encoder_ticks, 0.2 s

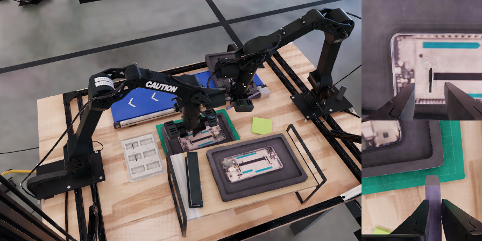R joints -8 101 70 -51 1 2, 54 -120 94, 4 13 -99, 98 -18 1, 9. L joints 0 119 88 -59 0 -93, -12 71 61, 0 0 -100, 3 -100 0, 23. Camera -526 279 894, 57 -19 -80, -32 -95 0
1959,3202,2848,1468,2059,2068,9,2044,3403,3047,1381,2046,988,23

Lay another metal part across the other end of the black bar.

1959,3202,2848,1468,2059,2068,0,2044,3398,3054,1370,2046,987,24
